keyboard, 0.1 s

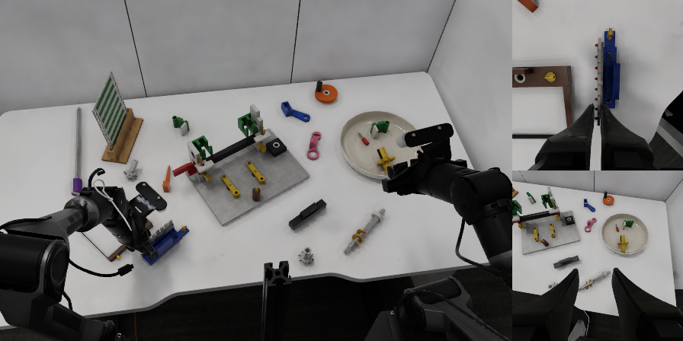R 265 740 517, -21 70 68, 96 1 29, 38. L -239 979 489, 11 99 13, 71 1 -70, 6. Camera 1039, 0 82 57, 100 0 0

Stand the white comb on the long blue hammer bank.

L> d1 f3 s1 x6
